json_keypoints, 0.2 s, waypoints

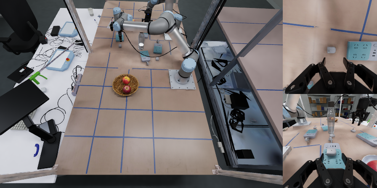R 364 -399 74, 15 86 -49, 98 -18 0, 68. L 664 -115 92, 0 0 -100, 14 -99 -1, 68. Camera 445 1128 1024, -3 -49 -87, -100 -1 4
{"right": {"points": [345.8, -501.8, 132.9, 321.0, -391.1, 74.0, 407.7, -406.9, 73.7]}, "left": {"points": [664.0, -115.8, 212.1, 669.8, -158.7, 91.9, 657.5, -71.6, 92.4]}}

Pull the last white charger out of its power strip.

{"right": {"points": [345.9, -501.8, 132.9, 321.2, -391.2, 74.0, 407.5, -406.9, 73.7]}, "left": {"points": [593.4, -193.6, 209.2, 595.4, -237.1, 89.0, 590.8, -148.9, 89.4]}}
